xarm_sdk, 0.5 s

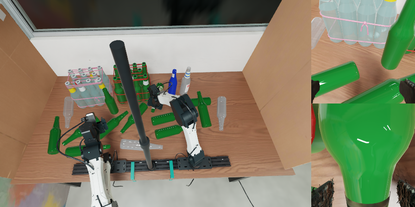R 427 -30 33, 39 13 -91, -26 -94 -24, 63. L 215 319 211, 86 28 -43, 30 -95 -1, 90. Camera -200 -23 1008, 55 -1 -84, -4 -100 -1
right.set_servo_cartesian([426.7, -30.3, 32.5, -165.1, -19.1, -20.4])
right.set_gripper_position(581)
left.set_servo_cartesian([215.3, 319.1, 211.4, -178.4, -64.7, 16.2])
left.set_gripper_position(830)

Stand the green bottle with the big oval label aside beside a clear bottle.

right.set_servo_cartesian([427.0, -30.7, 31.5, -165.2, -19.2, -20.5])
right.set_gripper_position(181)
left.set_servo_cartesian([215.1, 319.1, 211.2, -178.4, -64.6, 16.2])
left.set_gripper_position(838)
